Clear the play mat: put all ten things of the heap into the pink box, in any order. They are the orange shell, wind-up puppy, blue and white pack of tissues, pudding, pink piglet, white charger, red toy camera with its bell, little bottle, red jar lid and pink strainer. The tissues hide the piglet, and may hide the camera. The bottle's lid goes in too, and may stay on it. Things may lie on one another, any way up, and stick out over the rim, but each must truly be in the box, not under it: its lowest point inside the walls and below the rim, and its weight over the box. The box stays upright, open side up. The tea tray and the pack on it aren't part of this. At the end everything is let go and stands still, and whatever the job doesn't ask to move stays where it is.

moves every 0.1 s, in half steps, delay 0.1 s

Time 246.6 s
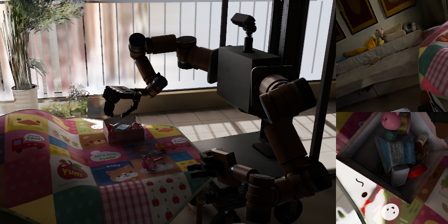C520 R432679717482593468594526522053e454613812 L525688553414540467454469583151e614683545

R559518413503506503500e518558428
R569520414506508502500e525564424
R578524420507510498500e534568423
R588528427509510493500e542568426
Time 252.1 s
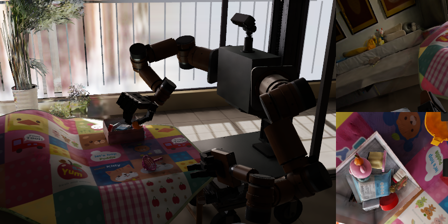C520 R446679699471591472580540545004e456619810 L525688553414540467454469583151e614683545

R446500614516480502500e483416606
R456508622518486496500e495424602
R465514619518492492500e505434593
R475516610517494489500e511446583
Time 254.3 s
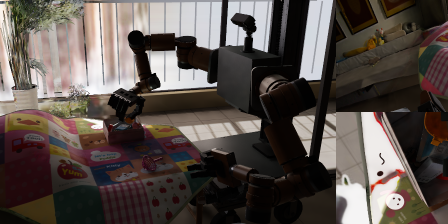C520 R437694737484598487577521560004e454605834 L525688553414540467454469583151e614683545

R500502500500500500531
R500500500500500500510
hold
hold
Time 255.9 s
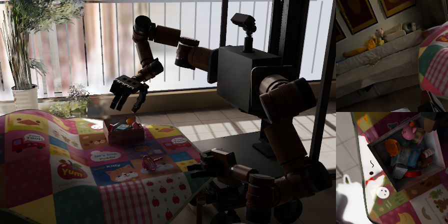C520 R443670722484598487577521560136e458587829 L525688553414540467454469583151e614683545

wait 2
R495502496501500503500e499500496
R485510484506502506500e498504482
R470518466511504510500e495510466
R461522448512504513500e495516449
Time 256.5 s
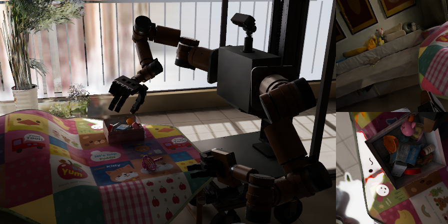C520 R439672718479597492577522560136e458589825 L525688553414540467454469583151e614683545

R461526433514502516500e496522435
R466532418515502516500e498528423
R479534405519502513500e503534414
R499536396518500509500e509538410
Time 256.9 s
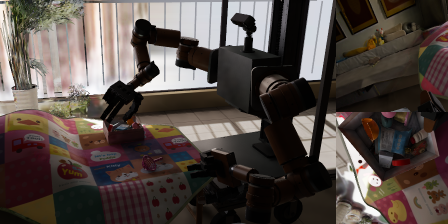C520 R431679702466594506576523561136e458594810 L525688553414540467454469583151e614683545

R521536389514498503500e517544406
R546538385513496498500e523548406
R568538382511492493500e531552409
R588536385507490488500e538552414
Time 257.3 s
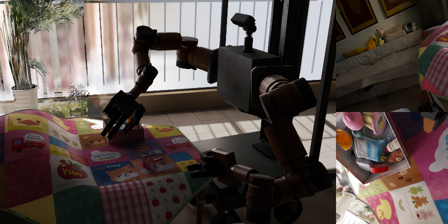C520 R441688674466593515573516567136e464605789 L525688553414540467454469583151e614683545

R601532392505490485500e541550421
R606526402502488482500e544548431
R606518413499488480500e544542442
R597514426497490484500e542536449
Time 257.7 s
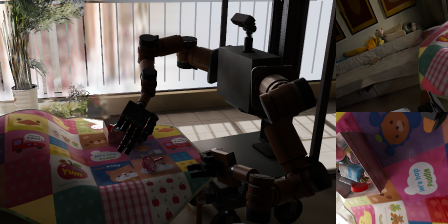C520 R460693656475596514569507572136e471614776 L525688553414540467454469583151e614683545

R581508442497492486500e538530460
R559504460498494489500e527520473
R534502476498498493500e516512485
R513500492e506506494
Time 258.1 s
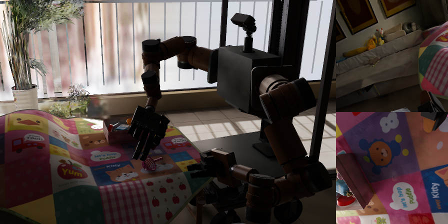C520 R473694647482598511566503575136e477618769 L525688553414540467454469583151e614683545

hold
hold
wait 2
R500512500
R500524500
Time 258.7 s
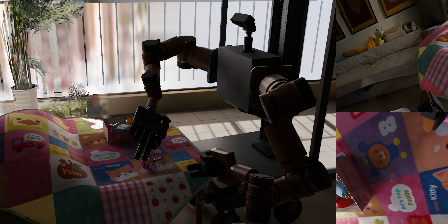C520 R473695647482598511566504575136e477620769 L525688553414540467454469583151e614683545

R500530500
R500530500
R502528501
R502526501
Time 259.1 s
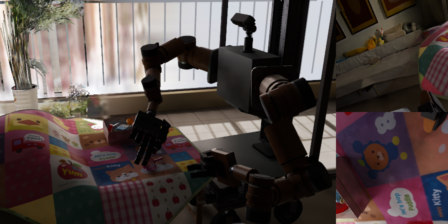C520 R473701647482598511566504575136e478626769 L525688553414540467454469583151e614683545

R502524501
R500520500
R501518498
R503516499
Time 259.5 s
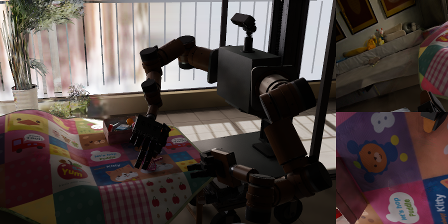C520 R473705647482598511566503575136e479630769 L525688553414540467454469583151e614683545

R502510501500500500489
R500504500500500500489
R500502500500500500490
R500504500500500500490
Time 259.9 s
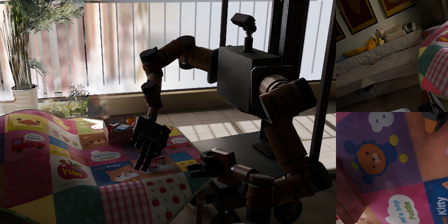C520 R473707647482598511566504575115e480631769 L525688553414540467454469583151e614683545

R500504500500500500490
R500502500500500500490
R500502500500500500489
R500500500500500500491
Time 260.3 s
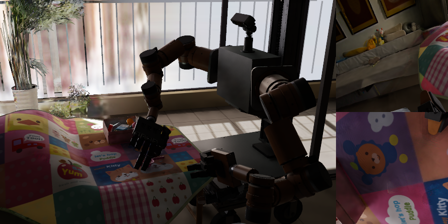C520 R473707647482598511566504575094e480632769 L525688553414540467454469583151e614683545

R500500500500500500490
R500500500500500500490
R500500500500500500490
R500500500500500500490
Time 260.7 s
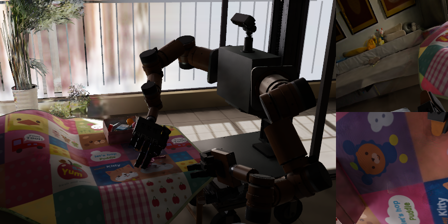C520 R473707647482598511566504575073e480632769 L525688553414540467454469583151e614683545

hold
hold
hold
hold
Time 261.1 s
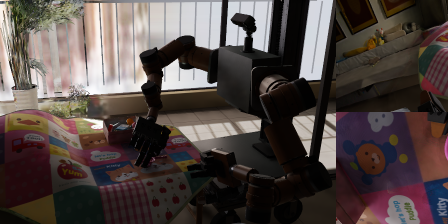C520 R473707647482598511566504575073e480632769 L525688553414540467454469583151e614683545

R500500500500500500469
R500500500500500500469
R500500500500500500492
R500500500500500500505e501508503
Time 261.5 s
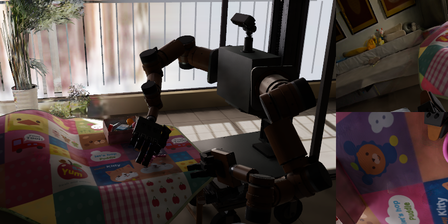C520 R473707646482598511566504575044e480631769 L525688553414540467454469583151e614683545

hold
hold
hold
hold
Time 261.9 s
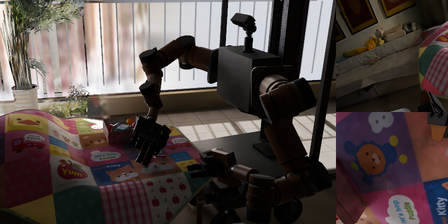C520 R474706646482598511566503575042e479630769 L525688553414540467454469583151e614683545

R500470500
R500440500
R497458501
R497488501
hold
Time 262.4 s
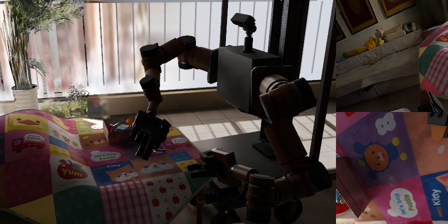C520 R474699647482598511566503575042e477625770 L525688553414540467454469583151e614683545

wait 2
R497500501499500497500e496504505
R491500507496500494500e486510516
R479496516491498488500e471516534
R466490528486496484500e458524553
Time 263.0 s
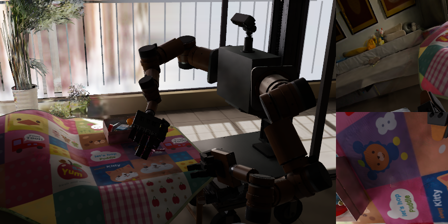C520 R472698648487599508565503576042e474627775 L525688553414540467454469583151e614683545

R453484541484498479500e451530572
R442478556484498479500e449528584
R429468572483496483500e449530601
R419462590482494491500e452530616
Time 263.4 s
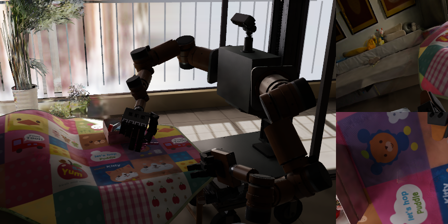C520 R459692662503600493562504578042e463633795 L525688553414540467454469583151e614683545

R412462609486492497500e459524626
R414464626492492499500e468512631
R417468640497492508500e478500632
R426476652504490512500e487488629
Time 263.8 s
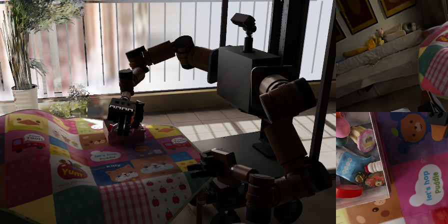C520 R443685690502599489556508582042e457635821 L525688553414540467454469583151e614683545

R435484655512490515500e495478621
R445492652517492519500e502470611
R455496643520492520500e508466596
R464500629524492517500e510464578
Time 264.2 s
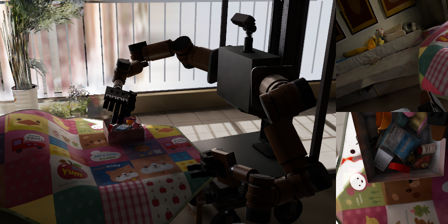C520 R434683718492600500550504587042e456631841 L525688553414540467454469583151e614683545

R472502607522494514500e510466561
R480502580517498512500e510474544
R489500547510498508500e506484525
R496500518e501494509
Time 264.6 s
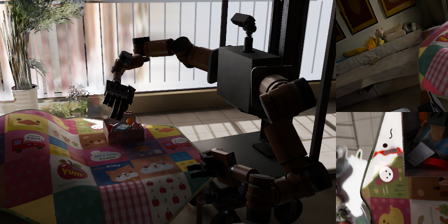C520 R430684735484598512547497588042e458625851 L525688553414540467454469583151e614683545

R499498504
hold
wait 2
R500512500
R500524500
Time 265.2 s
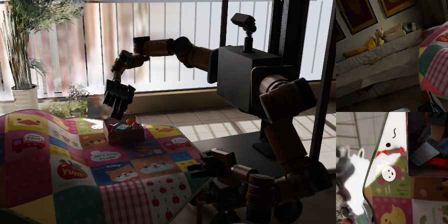C520 R430685735483598513547497588042e458626851 L525688553414540467454469583151e614683545

R500528500
R500528500
R500524500
R500518500
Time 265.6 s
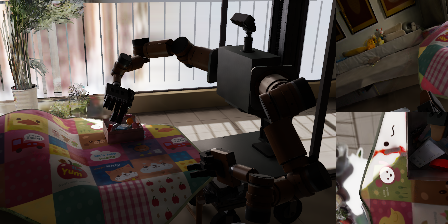C520 R429691735483598513547497588042e458628851 L525688553414540467454469583151e614683545

R502516501
R502510501500500500540
R500502500500500500540
R500500500500500500537
